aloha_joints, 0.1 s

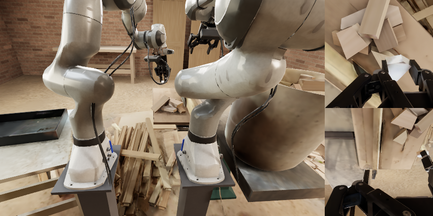R joints -3 -64 -8 -162 -2 126 -7, 348 -274 463, 49 2 -87, -3 100 1, 87. L joints -28 19 -2 -109 -10 127 27, 530 -106 249, -7 -13 -99, 74 65 -14, 37. Camera -534 -7 599, 88 -8 -46, -7 -100 4
[-0.483, 0.332, -0.033, -1.895, -0.180, 2.215, 0.467, 0.43, -0.051, -1.117, -0.132, -2.822, -0.038, 2.202, -0.127, 1.00]

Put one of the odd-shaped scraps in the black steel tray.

[-0.444, 0.164, -0.019, -2.065, -0.187, 2.279, 0.534, 0.00, -0.051, -1.117, -0.132, -2.822, -0.038, 2.202, -0.127, 1.00]
